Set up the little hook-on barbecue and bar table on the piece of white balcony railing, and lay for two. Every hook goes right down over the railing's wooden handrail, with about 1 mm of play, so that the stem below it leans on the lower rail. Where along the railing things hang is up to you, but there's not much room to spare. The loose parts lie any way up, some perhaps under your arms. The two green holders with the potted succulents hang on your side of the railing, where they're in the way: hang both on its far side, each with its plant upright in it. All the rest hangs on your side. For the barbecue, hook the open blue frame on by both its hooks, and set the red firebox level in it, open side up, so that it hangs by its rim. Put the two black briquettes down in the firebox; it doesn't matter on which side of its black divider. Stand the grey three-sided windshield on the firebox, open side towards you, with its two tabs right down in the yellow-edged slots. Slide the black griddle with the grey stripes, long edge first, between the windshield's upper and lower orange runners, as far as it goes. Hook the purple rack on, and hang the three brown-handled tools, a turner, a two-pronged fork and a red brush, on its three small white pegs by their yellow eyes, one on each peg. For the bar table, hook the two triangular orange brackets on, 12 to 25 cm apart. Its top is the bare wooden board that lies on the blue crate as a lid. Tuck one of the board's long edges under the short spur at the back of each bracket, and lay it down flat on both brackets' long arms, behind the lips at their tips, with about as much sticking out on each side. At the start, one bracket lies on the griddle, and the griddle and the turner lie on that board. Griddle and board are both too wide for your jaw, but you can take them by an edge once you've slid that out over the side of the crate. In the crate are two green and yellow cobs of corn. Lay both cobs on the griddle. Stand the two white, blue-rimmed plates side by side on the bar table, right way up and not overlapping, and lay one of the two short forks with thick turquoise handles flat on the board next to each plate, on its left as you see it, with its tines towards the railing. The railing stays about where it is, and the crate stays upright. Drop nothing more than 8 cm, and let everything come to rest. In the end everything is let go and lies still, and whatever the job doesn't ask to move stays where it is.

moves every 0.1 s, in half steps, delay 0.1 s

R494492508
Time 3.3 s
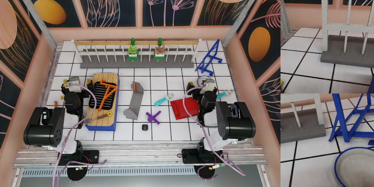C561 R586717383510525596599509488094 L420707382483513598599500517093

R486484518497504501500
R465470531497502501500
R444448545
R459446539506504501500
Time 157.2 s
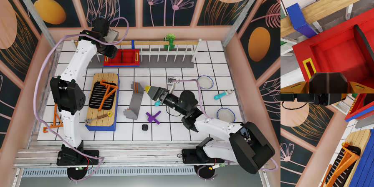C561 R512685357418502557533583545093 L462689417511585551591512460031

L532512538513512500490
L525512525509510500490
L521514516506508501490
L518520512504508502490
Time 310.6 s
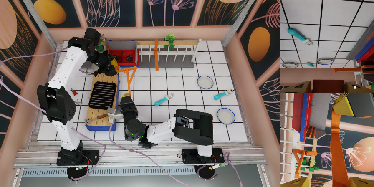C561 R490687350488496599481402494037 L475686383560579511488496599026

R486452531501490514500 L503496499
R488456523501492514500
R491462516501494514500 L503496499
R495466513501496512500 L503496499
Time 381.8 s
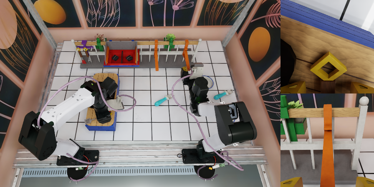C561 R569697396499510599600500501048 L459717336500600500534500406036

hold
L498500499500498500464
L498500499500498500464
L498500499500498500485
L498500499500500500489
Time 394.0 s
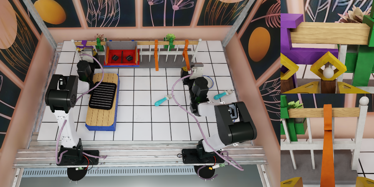C561 R569697396499510599600500501048 L434704430501504600600497499011

hold
hold
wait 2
L500500500499500502517
L500500500499500502517
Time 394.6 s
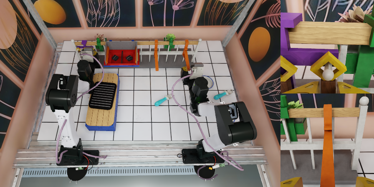C561 R569697396499510599600500501048 L434704430501504600600497499012

L500500500499500502515
hold
hold
hold
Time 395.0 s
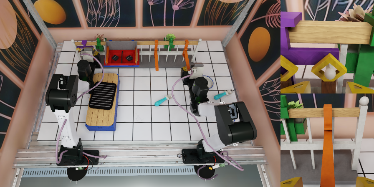C561 R569697396499510599600500501048 L434704430501504600600498499027

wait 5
R495488504497498501500 L500492487
R490474510495496502500 L500488475
R483454507491492504500 L500482462503500499500
R474432502489488508500 L501474451505500498500
R460428490485482515500 L503460443508498498500
R448438479478476520500 L503448440511498497500
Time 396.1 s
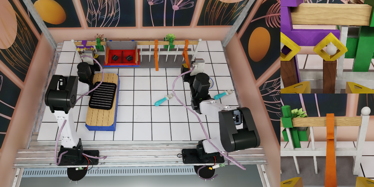C561 R567689397497512599600501503048 L433707427501508600600498499027

R436466470471472525500 L487456436503494495500
R428486466466468529500 L468468433493488492500
R424504464462466532500 L454476425482480486522
R422508463460466533500 L439490420475474480522
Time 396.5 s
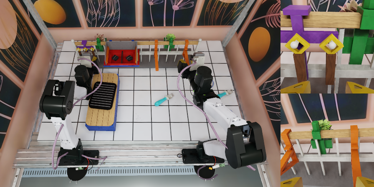C561 R559681394482518597598513515048 L432703418500510600600497500033

R441504471470474527500 L446502435475474482512
R440494468472474526500 L450510428473472479500
R437490466473472529500 L456520417469470474500
R447484472480476525500 L464522424474474477500
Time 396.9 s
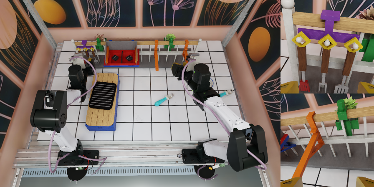C561 R550683390467530590593528524048 L426699410492519598599490510049

R443484472477474526500 L471514423477470474500
R436490470471472528500 L482518420474470472500
R422492467467468532500 L492516418472468467500
R416498466464466533500 L501502426476468464500
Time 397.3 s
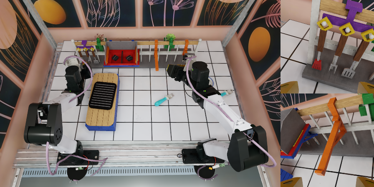C561 R542682386453534582585542531048 L422698401484530594595481523049

R416508466460466533500 L510504439475470462500
R419508465460464533500 L510506451473470461500
R420500464461464534500 L509506457472468463500
R419490461463464535500 L511512454471468464500
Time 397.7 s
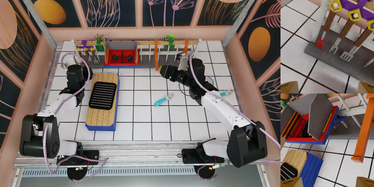C561 R530682382436537567572560535048 L424698394481545587588468536049

R418480463467462537500 L512520448465468468500
R417472465470462539500 L512524443461468470500
R418472467471462537500 L513522441461468472500
R418468467473462538500 L514526440458468473500
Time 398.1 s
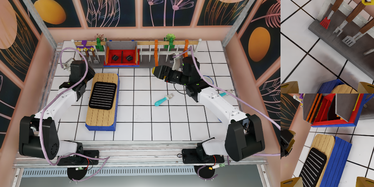C561 R520682378422536552557574535048 L427699390480559578578462549049

R419466468475462539500 L515532438454468475500
R420464466475462539500 L517534439452470474500
R422464467475462539500 L518532437452470474500
R422462467475462539500 L519528435451472474500
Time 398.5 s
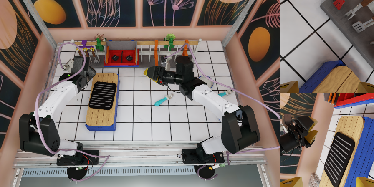C561 R509681373410529533539587529048 L431699385481574565566461564049

R425460467475462539500 L513526437452470474500
R426460465477462540500 L508528434452468474500
R429464464477462538500 L501530430451466476500
R433470464480462537500 L498528431451464478500
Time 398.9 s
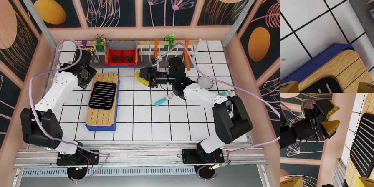C561 R497680367402515513517597518048 L434700380486588546551466579049

R447502467482468529500 L495526434454464480500
R461530472486476522500 L495524434456466481500
R475540475490482515500 L497522437462472486500
R484562480492488511500 L497520442464474487500
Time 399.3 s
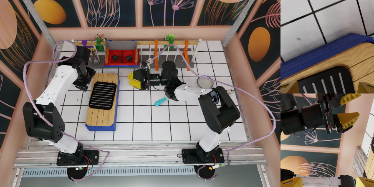C561 R488682364400502499502600510048 L434702375491595529535475590049

R488576484495492509500 L497520446465474488500
R490582488498494508500 L496518448465474488500
R493588487497494505500 L497518451465476488500
R495578488500496504500 L498516453467478489500
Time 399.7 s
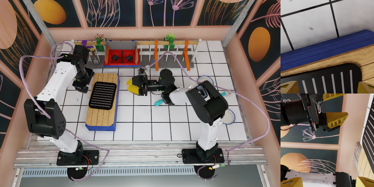C561 R486694363400499496498600506048 L435703372496598519524483596049

R495570488 L497516455470480493500
R498560487 L497514455472482494500
R498554487497496501500 L497512460474486497500
R501548489495498497500 L495510463478488499500
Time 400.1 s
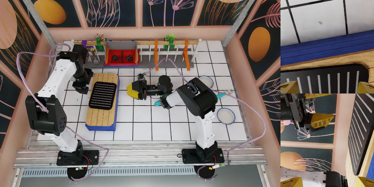C561 R486704363400497495497600506048 L435705370500599511516489598049

R501544489493498496500 L496510466479490500500
R501542489491498495500 L494510465481490501500
R500542491491498495500 L493510467481490501500
R500544491489498494500 L494510469481492501500
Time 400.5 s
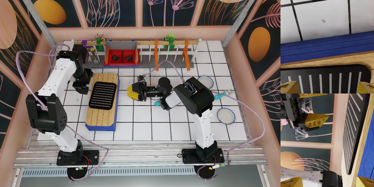C561 R486707363400497495497600505048 L435705370501600508513492599049

R500544491489498494500 L495508472484492500500
R500544491489498494500 L495506479488494501500
R500538491491498495500 L497502485493496501500
R500532491493498496500 L498502492
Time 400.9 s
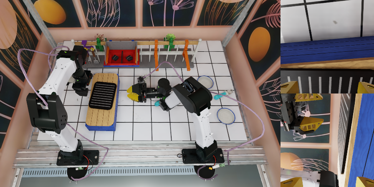C561 R486710362400498495498600503048 L434706367501600502510498599049

R500526491493498496500
R500524491495498497500
R500524491493498496500
R500524491493498496500
